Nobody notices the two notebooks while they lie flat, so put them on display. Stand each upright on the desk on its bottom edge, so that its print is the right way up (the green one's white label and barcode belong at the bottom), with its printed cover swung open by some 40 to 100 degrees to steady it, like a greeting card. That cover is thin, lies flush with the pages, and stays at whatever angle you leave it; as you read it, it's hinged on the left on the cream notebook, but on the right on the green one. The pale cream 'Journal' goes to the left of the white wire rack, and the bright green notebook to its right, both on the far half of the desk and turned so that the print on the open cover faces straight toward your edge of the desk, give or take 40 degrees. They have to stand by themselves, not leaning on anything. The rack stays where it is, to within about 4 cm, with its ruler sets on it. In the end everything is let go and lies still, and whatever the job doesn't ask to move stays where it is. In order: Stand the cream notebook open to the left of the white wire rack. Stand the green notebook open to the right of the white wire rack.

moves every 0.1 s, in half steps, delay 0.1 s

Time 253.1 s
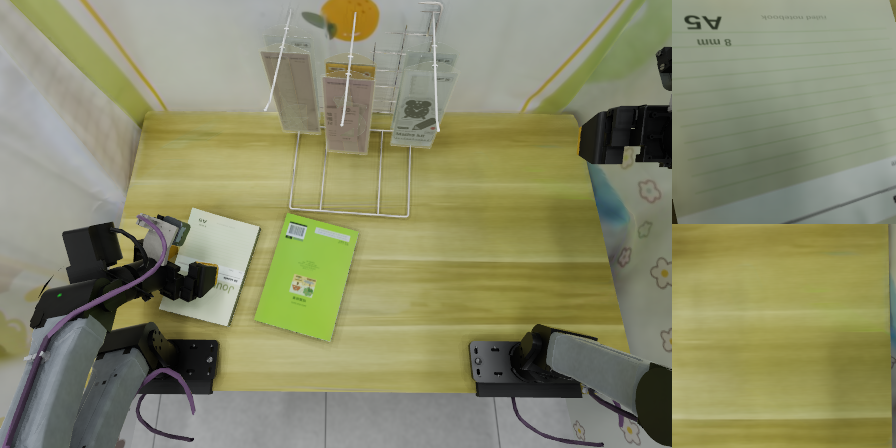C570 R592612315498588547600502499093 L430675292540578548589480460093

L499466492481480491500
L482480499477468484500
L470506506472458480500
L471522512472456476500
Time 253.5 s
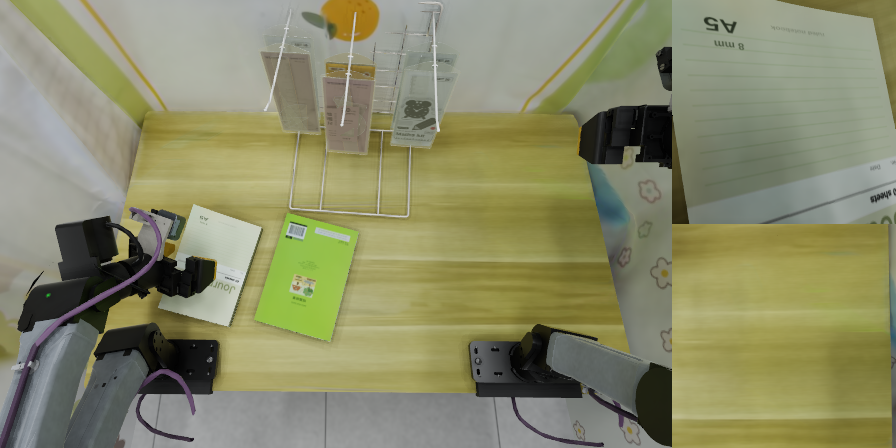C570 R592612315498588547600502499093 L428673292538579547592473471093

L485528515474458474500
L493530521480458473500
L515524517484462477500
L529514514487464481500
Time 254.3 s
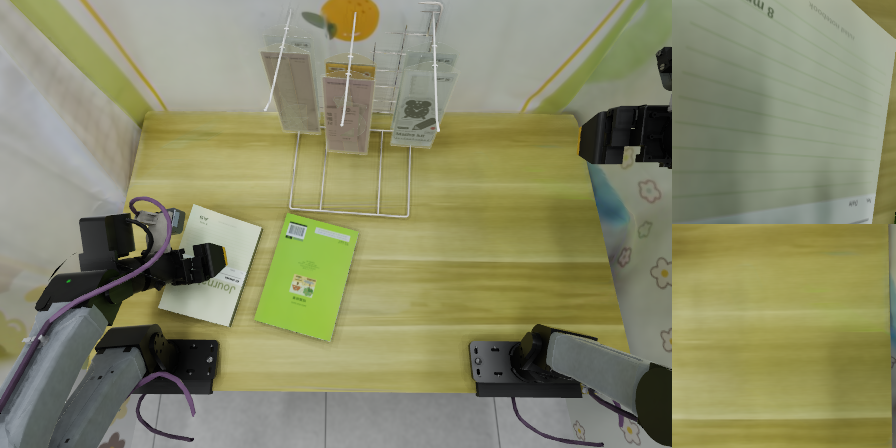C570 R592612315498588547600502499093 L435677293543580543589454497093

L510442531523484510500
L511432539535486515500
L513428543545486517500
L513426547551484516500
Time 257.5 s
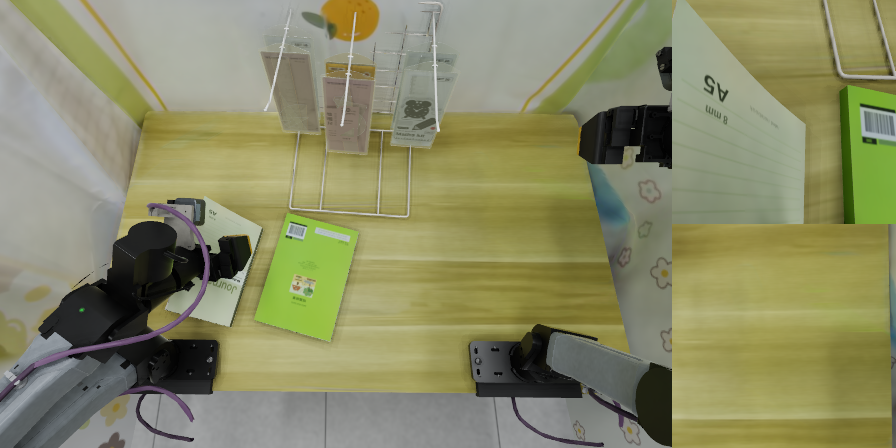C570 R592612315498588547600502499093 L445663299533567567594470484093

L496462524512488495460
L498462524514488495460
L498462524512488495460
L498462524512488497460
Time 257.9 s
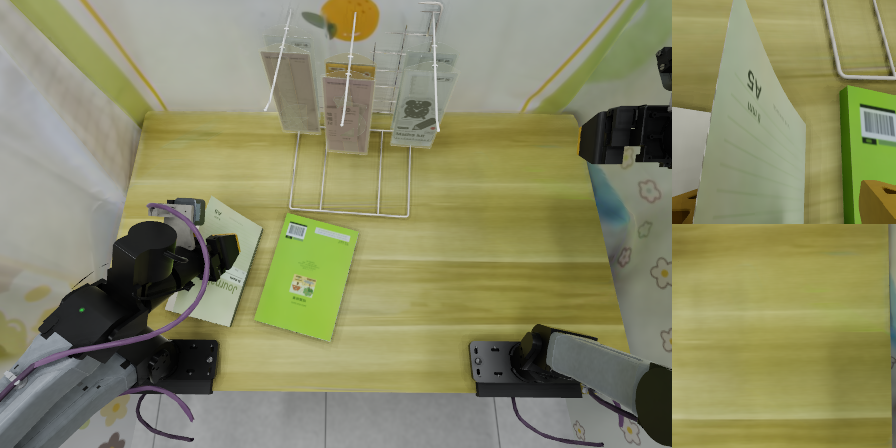C570 R592612315498588547600502499093 L445663299533566567594469485045

L496462522514490499460
L496464522514490499460
L494464523514490499460
L494464523514490499490
L494464523514490499490
L494464523514490499490
L496464522514492499490
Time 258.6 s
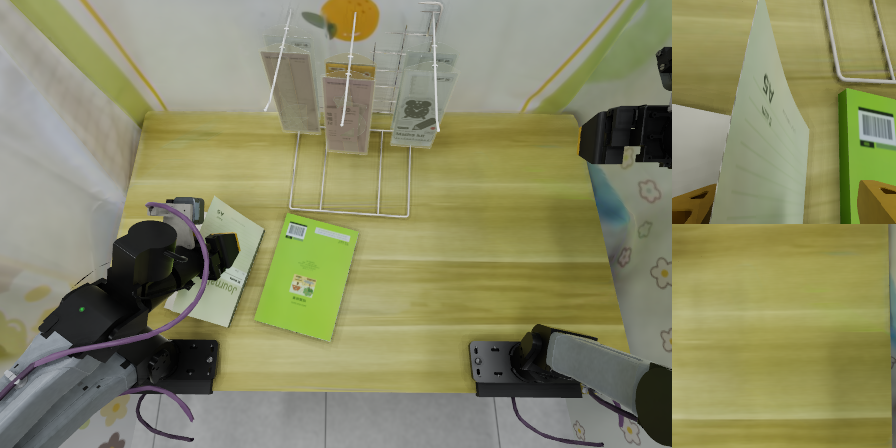C570 R592612315498588547600502499093 L445663299532566567594469486045

L494464523514492499490
L495468520512492499490
L497472518512494499490
L499472516512494499490
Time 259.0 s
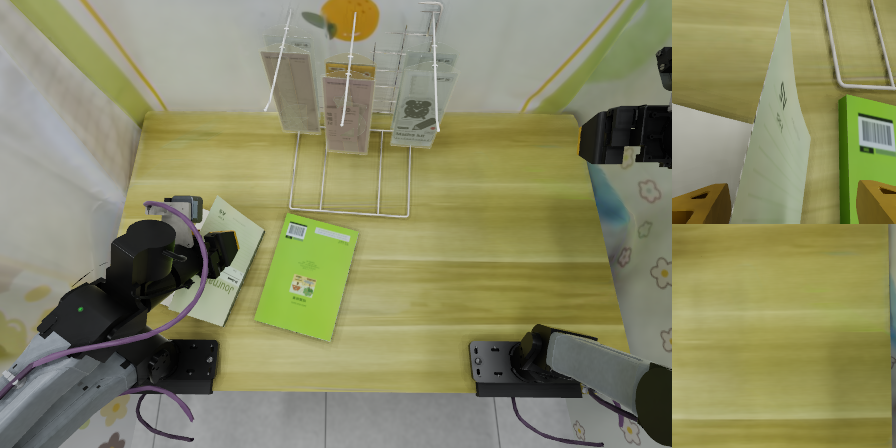C570 R592612315498588547600502499093 L445662299531566569594469487044

L497472516510494499490
L499472516510494499490
L499472516510496497490
L499472516510496497490
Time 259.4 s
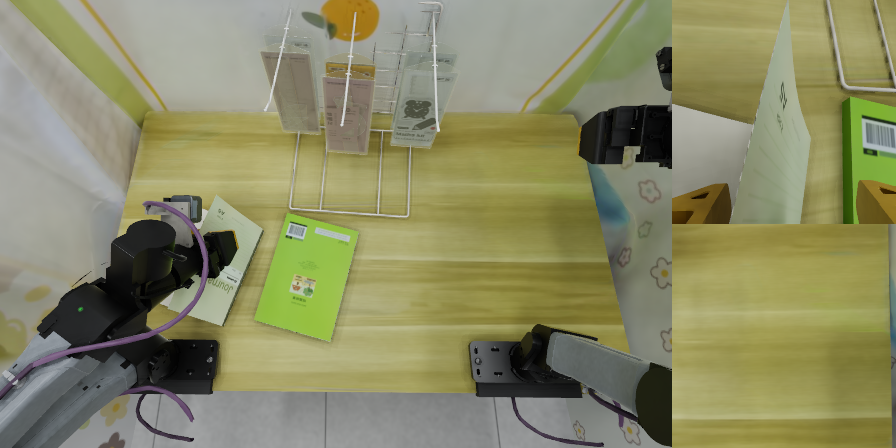C570 R592612315498588547600502499093 L444661300530566569594470487044

L501472516510496497490
L503472514510498497490
L503472514510496497490
L501472514510496497490
L501472514510496497490
L501472516510496497490
L501472516510496497490
L501472516510496497490
L501472516510496497490
L501472514510496497490
L501474514510496497490
L501478512508498497490
L503482510508498497490
L503484510508498497490
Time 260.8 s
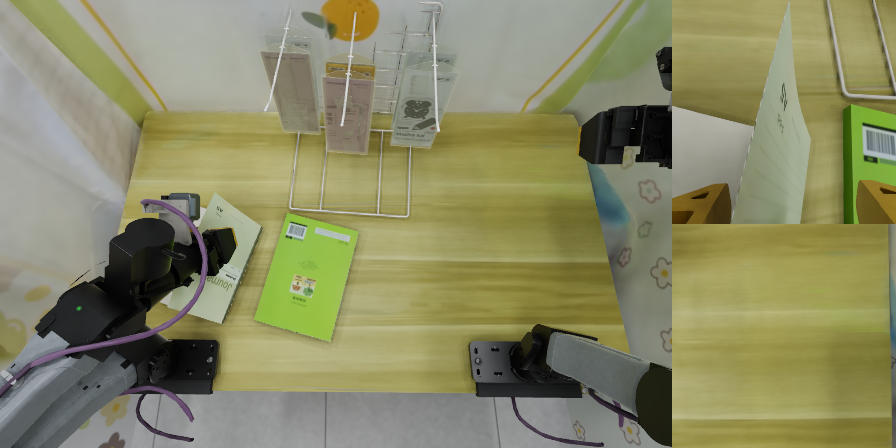C570 R592612315498588547600502499093 L444660300529565570595470488044

L505484508508508497514
L505484508508516497513
L507484508508526497512
L512490499504532496500
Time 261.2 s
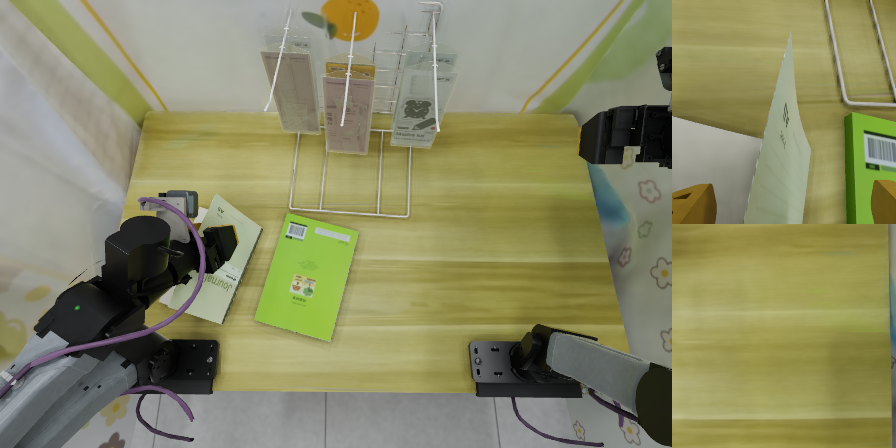C570 R592612315498588547600502499093 L443659303530563572595471486055

L517494491500538496500
L523498486500542498500
L523500486498536498500
L523508484496528498500
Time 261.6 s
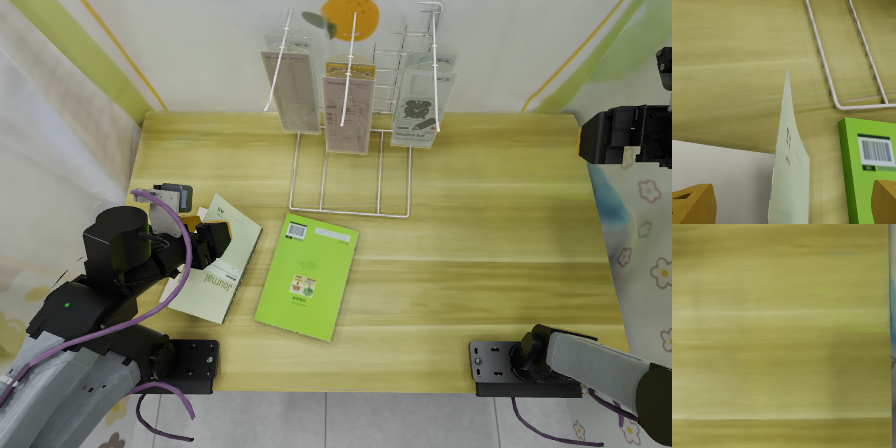C570 R592612315498588547600502499093 L443657303539561569592471474055

L521510484496520498500
L515508485496514496500
L511508487496510498500
L511508487496510498500
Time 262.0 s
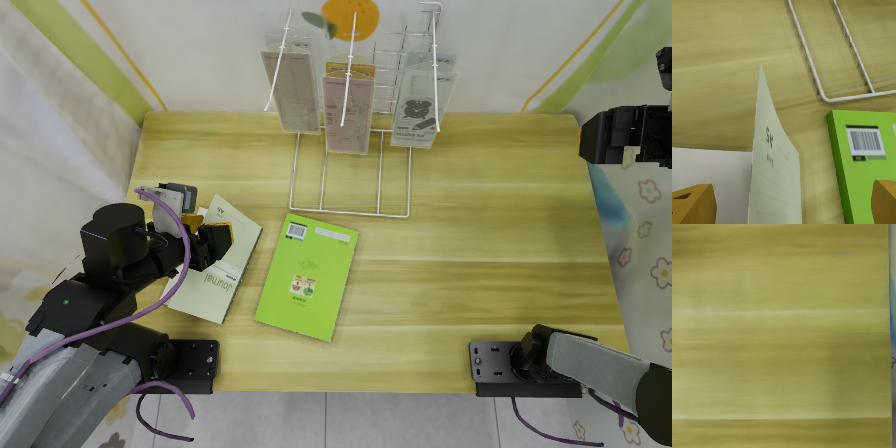C570 R592612315498588547600502499093 L444657303542561567591471469055

L509508489496508498500
L509510489494508496500
L509508489494508496500
L509510489494508496500
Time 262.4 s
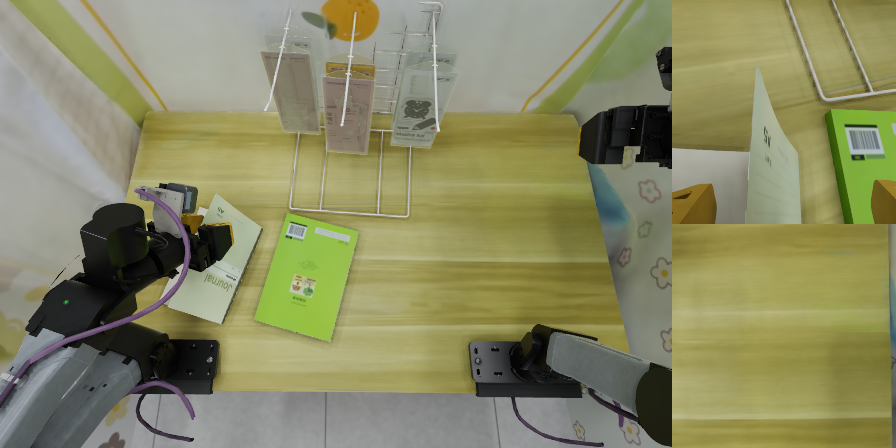C570 R592612315498588547600502499093 L444657303543561567590471469055

L507508489496508498500
L507508489496506498500
L507510489496506498500
L507510489494506498500
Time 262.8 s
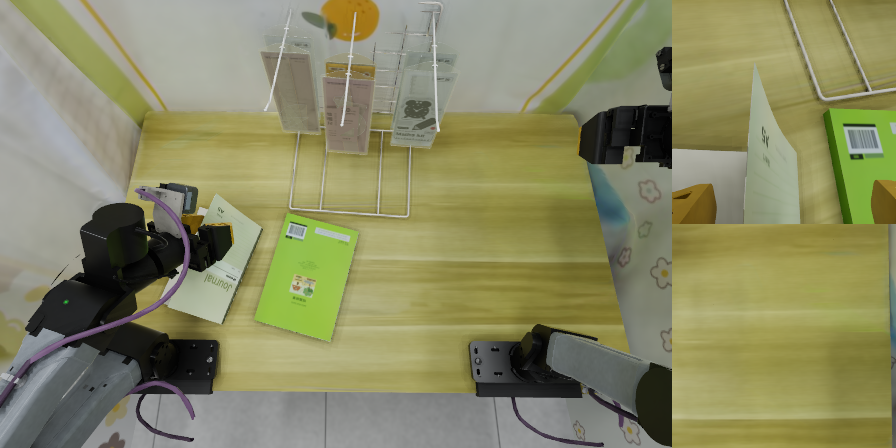C570 R592612315498588547600502499093 L445657303543561566590471468055

L507510489494506498500
L507510489494506498500
L507508489494506498500
L507508489494506498500
L507508489496506498500
L507510489496506498500
L507510489494506498500
L507510489494506498500
L505510490496506498500
L505510490496506498500
L505510490496504498500
L505510490494504498500
L503510492494504498500
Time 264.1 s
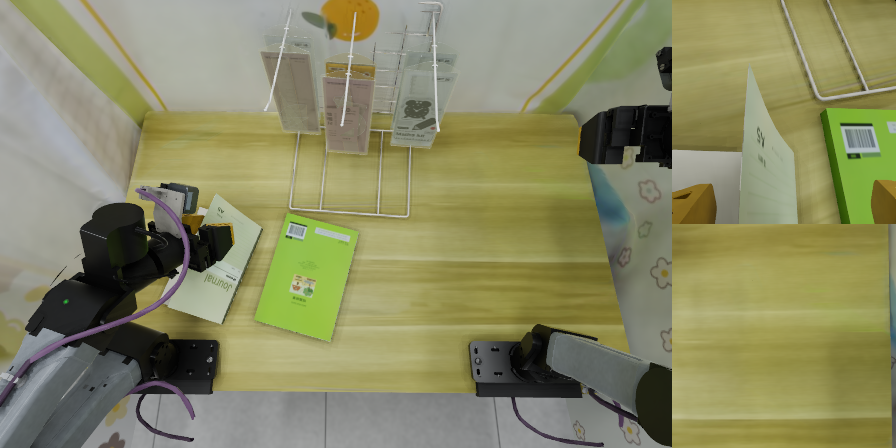C570 R592612315498588547600502499093 L445657303544561566590471468055

L503512492496504498460
L505514490496504498460
L505514490496504498462
L505514490494504498483
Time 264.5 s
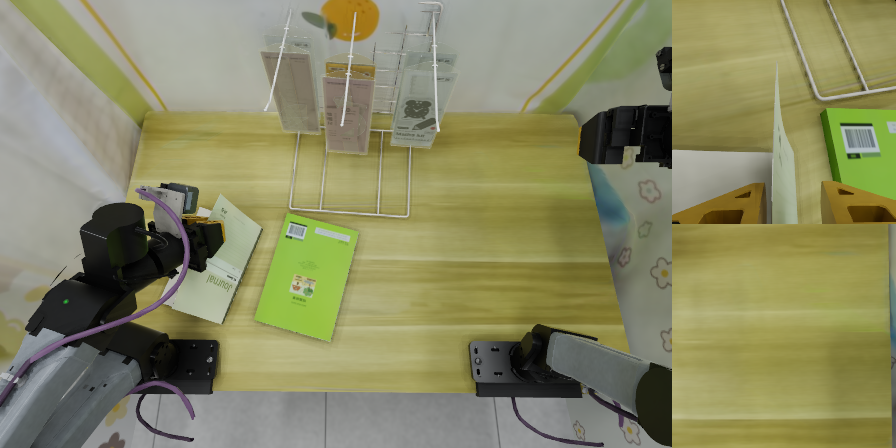C570 R592612315498588547600502499093 L445657303544561566590471468004

L503514492494504498500
L501514492
L503514492496504500500
L503514492496504500500
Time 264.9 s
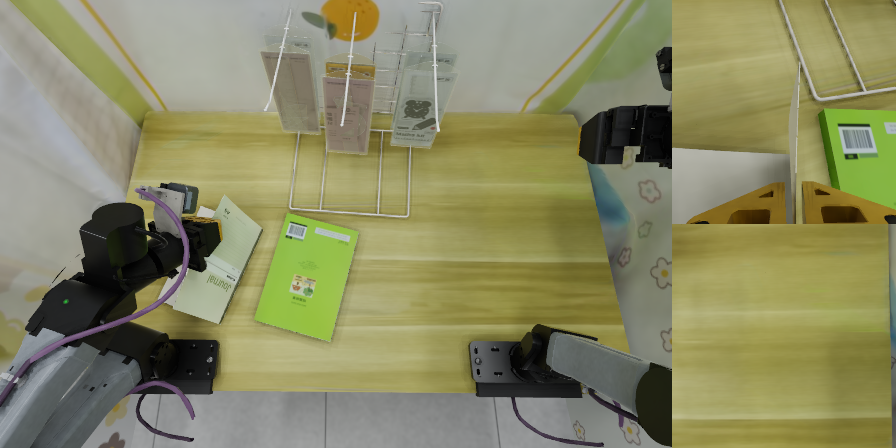C570 R592613315498588547600502499093 L445656303545561566589470467002

L503514492
L503514492
L503514492
L501514492
L501516492
L503514492
L503516492496504500499
L503514492
L501514492
L503514492
L503514492
L503514492
L501514492
L501514492
L503514492
L501514492
L501514492
L501514492
L501514492
L501514492
L501514492
L501514492
L501514492
L500490496
L500464500
L503454512496500502499
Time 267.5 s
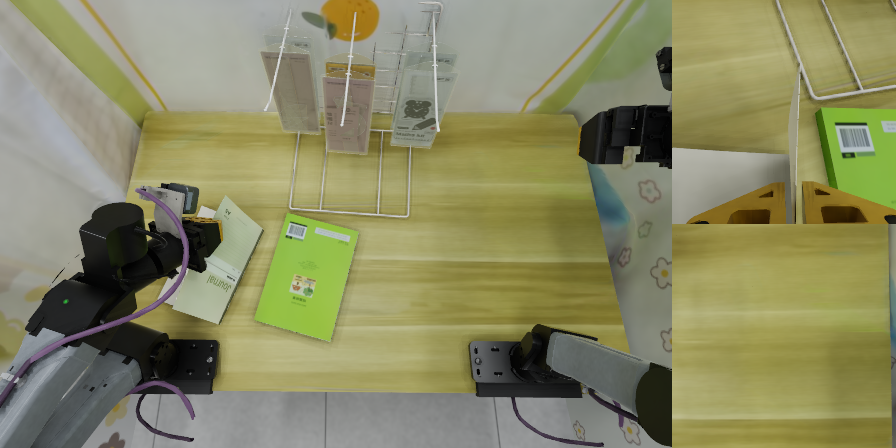C570 R592613315498588547600502499093 L445656302545561565589470466002

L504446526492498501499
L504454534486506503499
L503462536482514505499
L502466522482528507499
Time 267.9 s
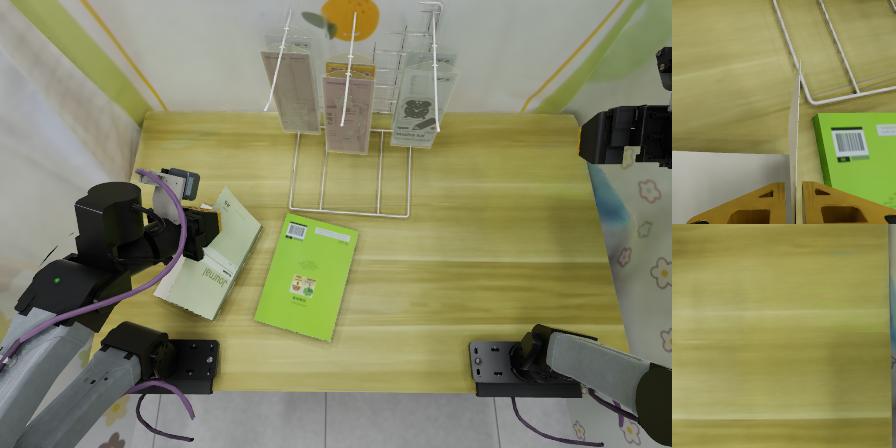C570 R592613315498588547600502499093 L445652307545567559589470466002

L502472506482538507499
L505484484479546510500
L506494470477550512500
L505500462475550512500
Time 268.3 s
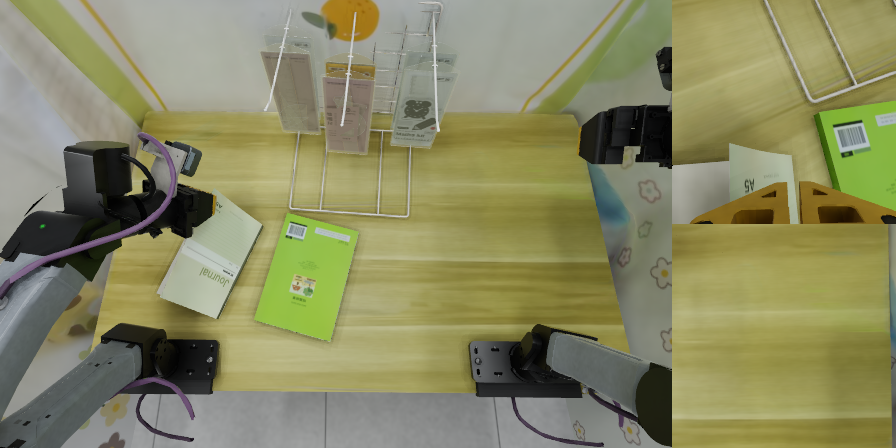C570 R592613315498588547600502499093 L445649310550573545584472453000

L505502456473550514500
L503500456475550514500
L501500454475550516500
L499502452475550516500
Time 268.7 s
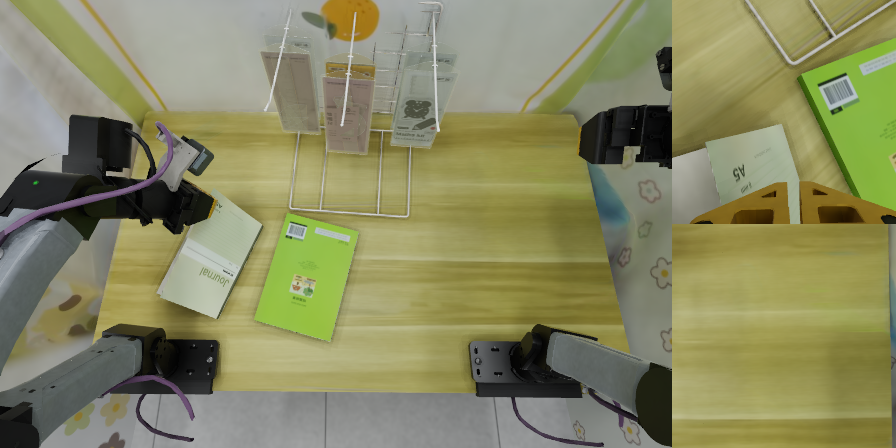C570 R592613315498588547600502499093 L445649308553581527572474436000

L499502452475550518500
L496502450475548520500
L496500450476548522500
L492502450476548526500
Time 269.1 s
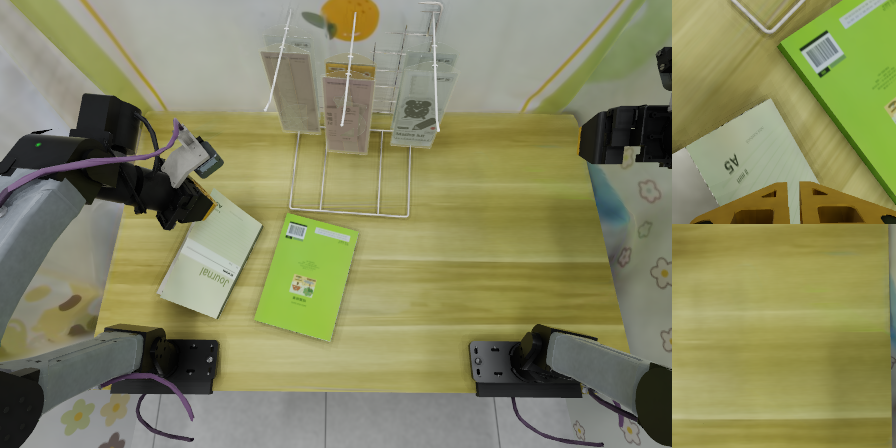C570 R592613315498588547600502499093 L445649307551585511558476422000

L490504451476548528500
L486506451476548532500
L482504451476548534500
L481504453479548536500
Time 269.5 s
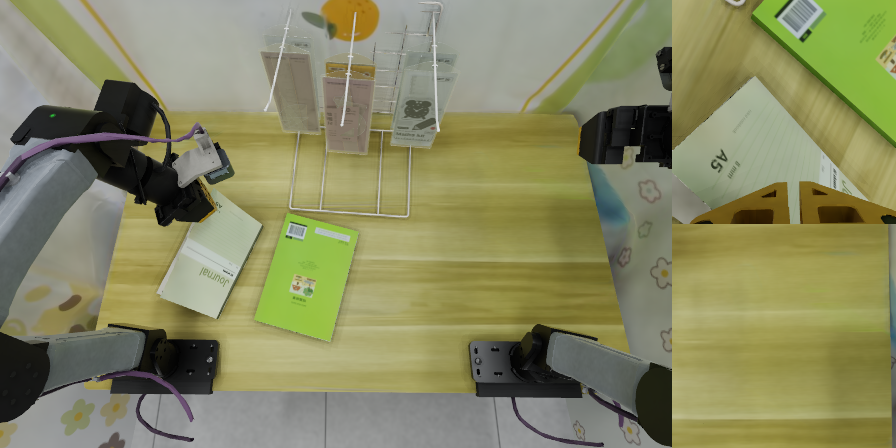C570 R592613315498588547600502499093 L445650305542591497540478411000

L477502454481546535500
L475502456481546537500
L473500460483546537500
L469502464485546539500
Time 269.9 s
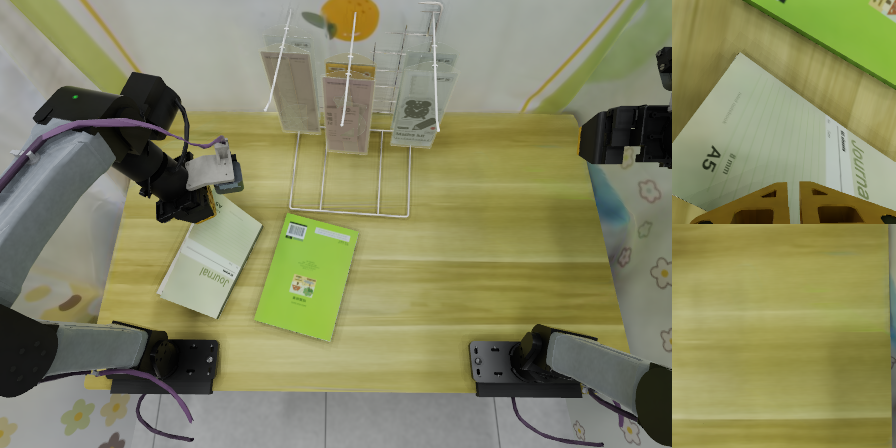C570 R592613315498588547600502499093 L445651304528595489521482404000

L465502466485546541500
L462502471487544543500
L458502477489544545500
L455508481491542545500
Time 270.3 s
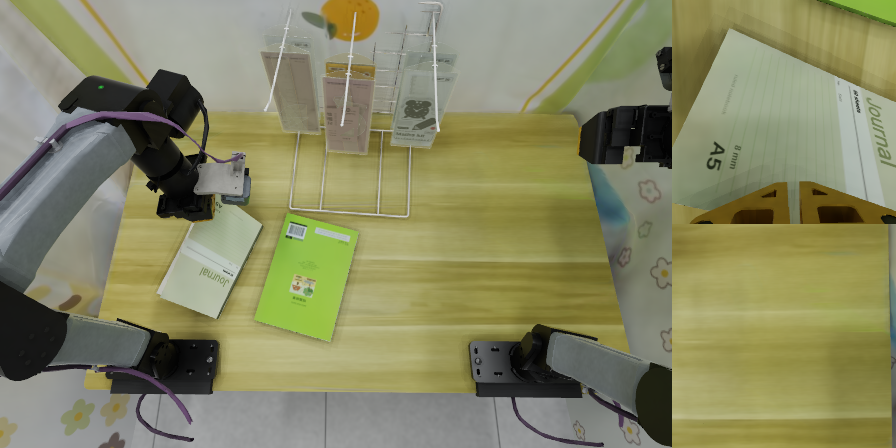C570 R592613315498588547600502499093 L443652304511598486502486401000

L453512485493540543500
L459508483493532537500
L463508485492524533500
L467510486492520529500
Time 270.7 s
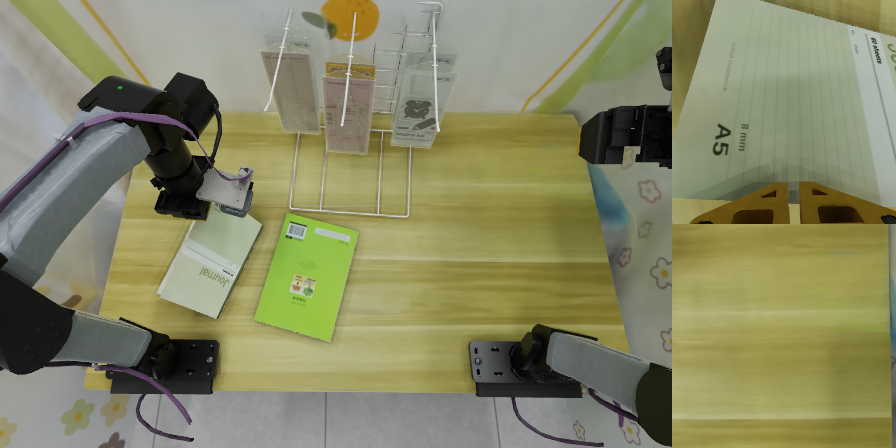C570 R592613315498588547600502499093 L439654305497599489488489401000

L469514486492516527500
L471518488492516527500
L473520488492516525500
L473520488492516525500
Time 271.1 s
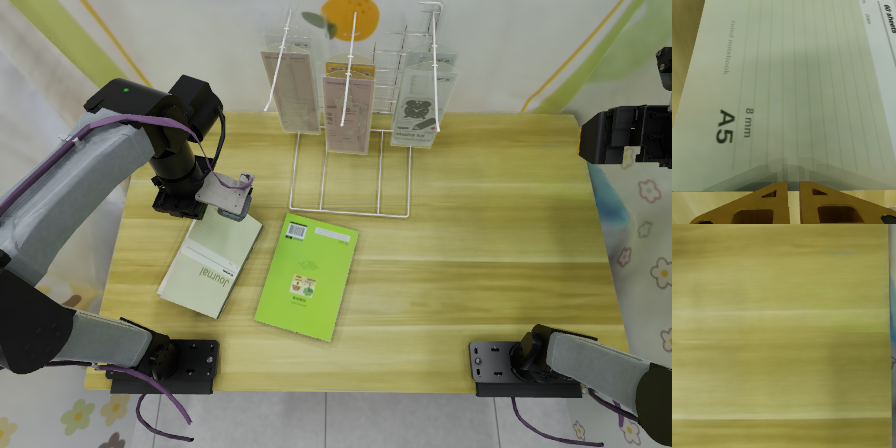C570 R592613315498588547600502499093 L437655307491599492481490402000

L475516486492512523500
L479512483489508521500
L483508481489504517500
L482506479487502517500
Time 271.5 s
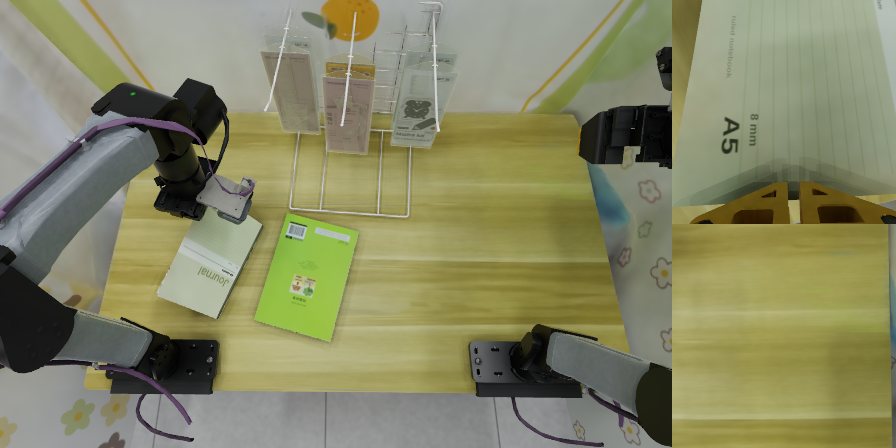C570 R592613315498588547600502499093 L436657308488599493478491403000

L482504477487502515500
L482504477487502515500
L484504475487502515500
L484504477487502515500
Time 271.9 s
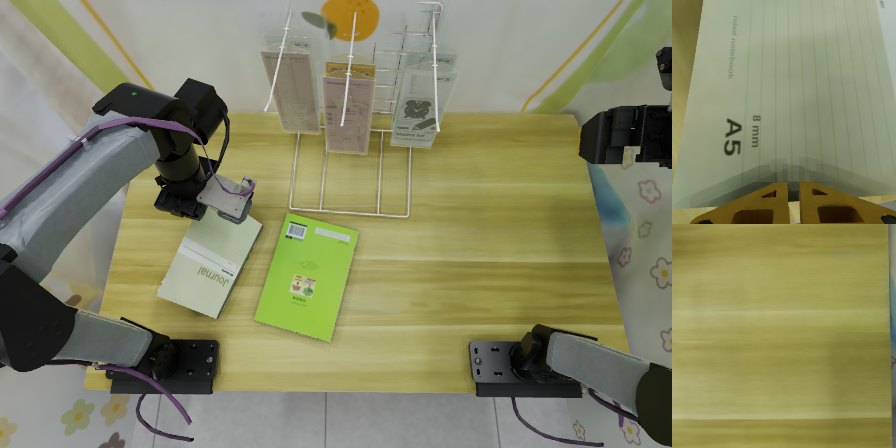C570 R592613315498588547600502499093 L436657308488599494477491403000

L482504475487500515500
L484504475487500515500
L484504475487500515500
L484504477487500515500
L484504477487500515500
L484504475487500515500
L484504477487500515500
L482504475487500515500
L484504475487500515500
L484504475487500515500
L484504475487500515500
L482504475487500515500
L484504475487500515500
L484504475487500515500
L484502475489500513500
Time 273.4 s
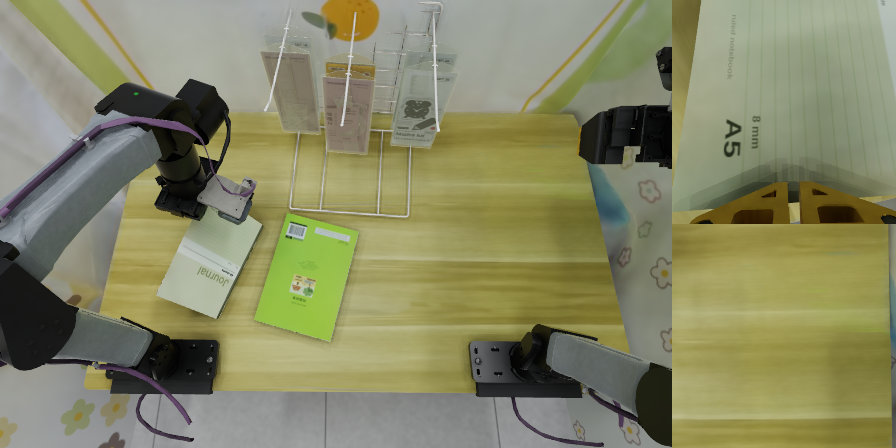C570 R592613315498588547600502499093 L436657308487599493477490403000

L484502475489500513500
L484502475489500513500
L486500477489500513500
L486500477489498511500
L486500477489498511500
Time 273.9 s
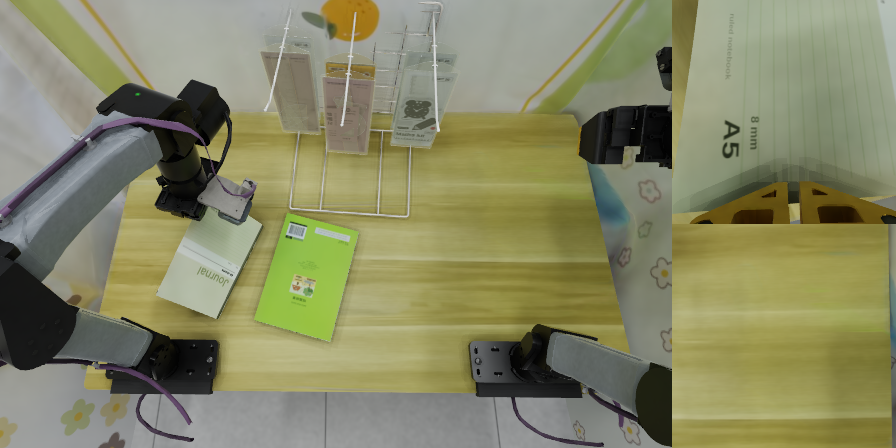C570 R592613315498588547600502499093 L436657308486599493476490403000

L486500477489498511500
L488482475490492507540
L490466475490486503540
L492448475494474494540
L492432475497462486540
L492440471498452478540
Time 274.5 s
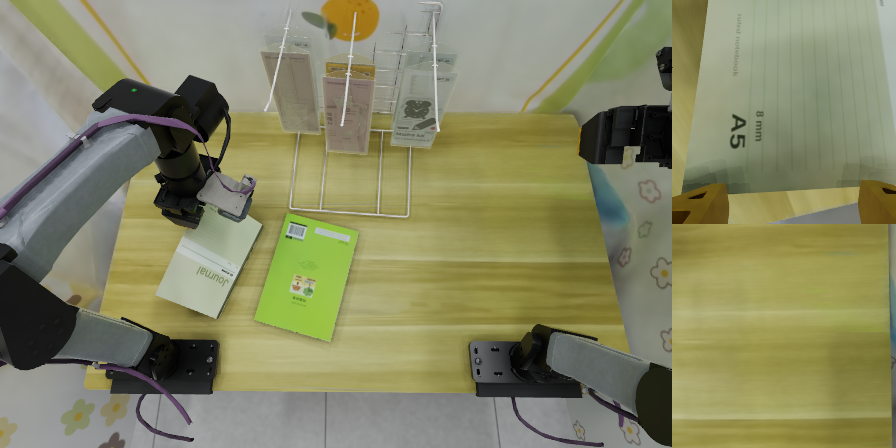C570 R592613315498588547600502499093 L437654309489599494481492402065

L490450467498448474527
L494460466500448470511
L498472468498448468500
L500482470498448468500
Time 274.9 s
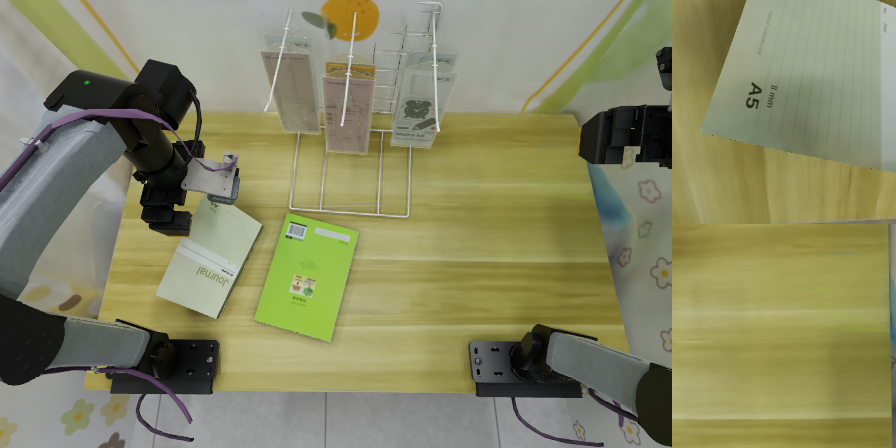C570 R592613315498588547600502499093 L435648308504600498502498400091

L504488476500448466500
L507490483504446466500
L507488489505446464500
L510486493507446463500
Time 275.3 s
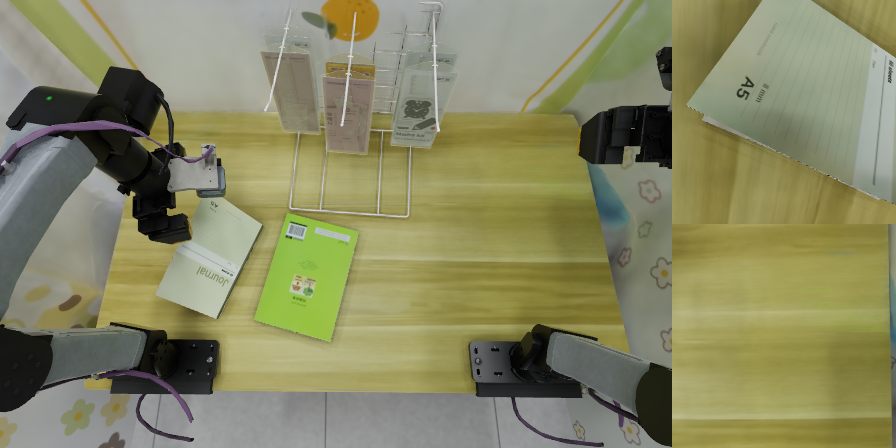C570 R592613315498588547600502499093 L434649306518598502524498403091

L510486497507446463500
L510486497509448463500
L510486499509448461500
L510486501509448461500
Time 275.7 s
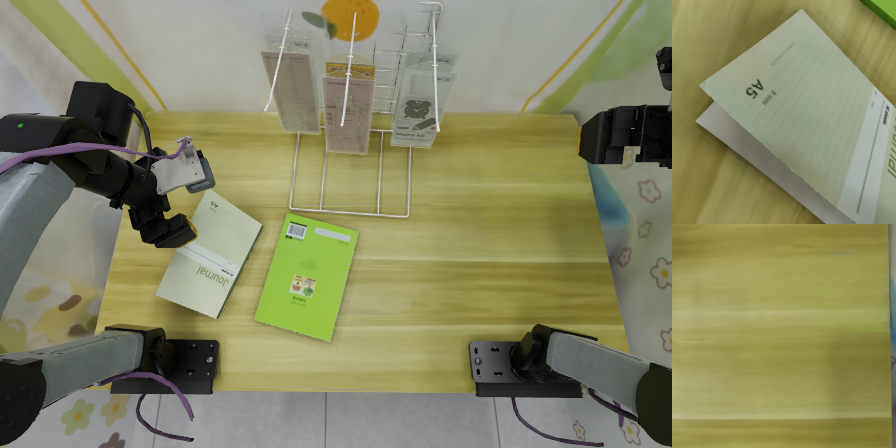C570 R592613315498588547600502499093 L433649305531594513546497411091

L510486503509448461500
L510486505509448461500
L509486507509448459500
L509484509511448459500
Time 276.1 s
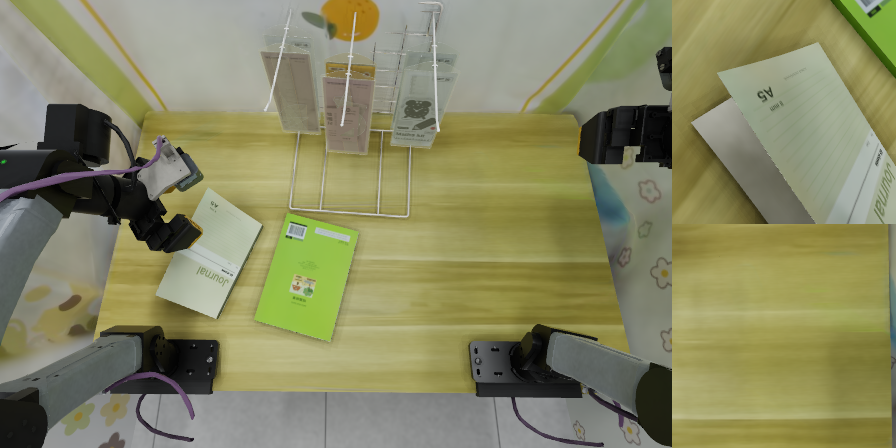C570 R592613315498588547600502499093 L433649305540588525564493424091

L507484510511448459500
L509484511511448459500
L507482514511448459500
L507484514513448459500
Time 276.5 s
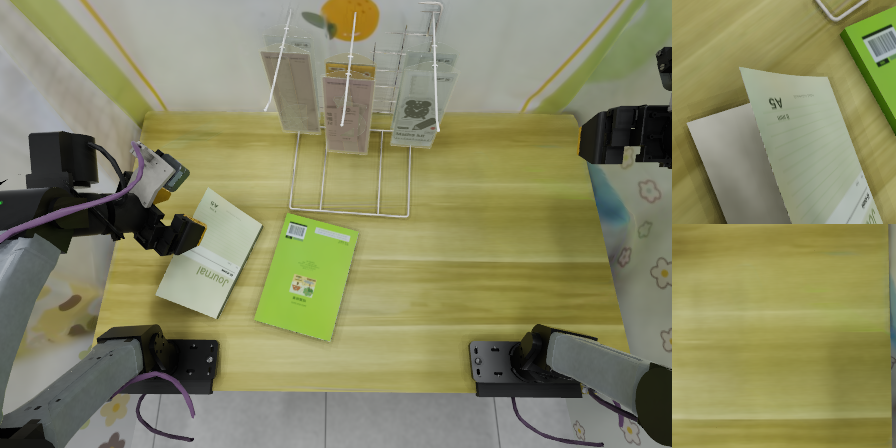C570 R592613315498588547600502499093 L433650305545580540579485440091

L507484514513448459500
L519496511513450461500
L529506508513454461500
L525502510510466471500
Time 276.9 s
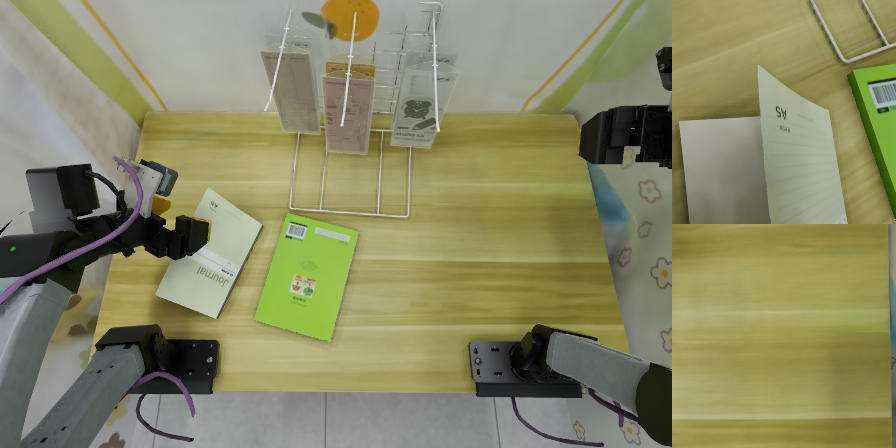C570 R592613315498588547600502499093 L436653304546571553587475458091

L521500513509474481500
L517494519509480489500
L519504511508486493500
L513500509506486494500
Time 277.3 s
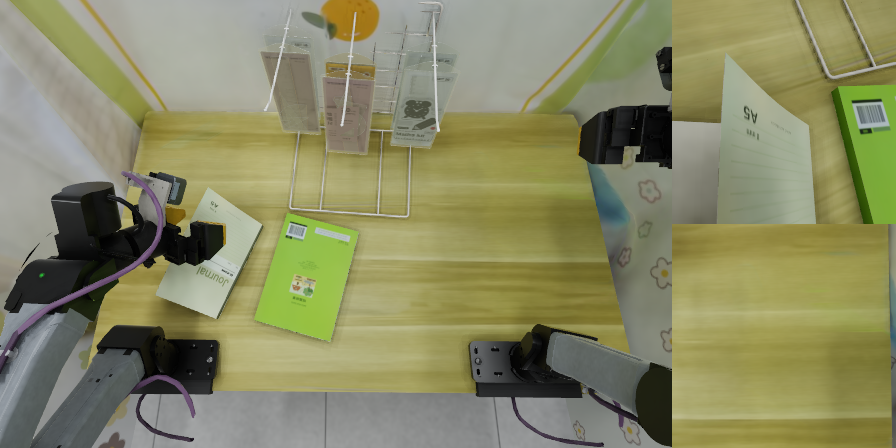C570 R592613315498588547600502499093 L440657303547568556588470462091

L507496512506486496500
L505496512508488495500
L507498510508490497500
L509498507506490498500
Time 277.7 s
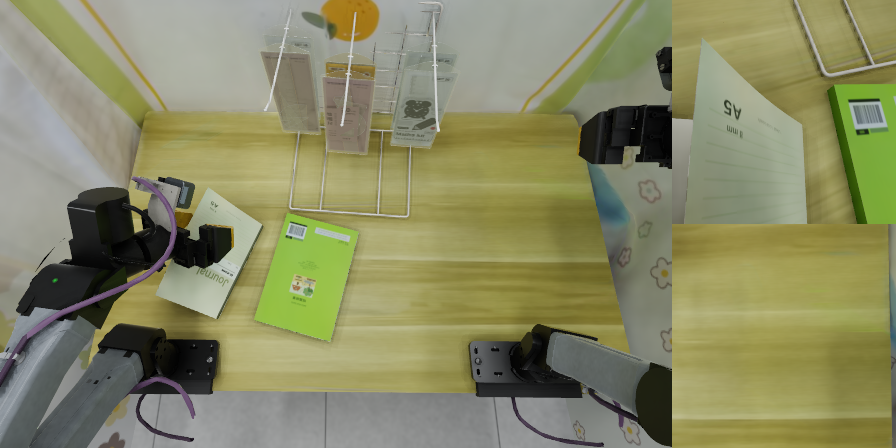C570 R592613315498588547600502499093 L442659302547567557588469464091

L511496507508490497500
L509494509508490495500
L501492510508490495500
L497486514508490495500
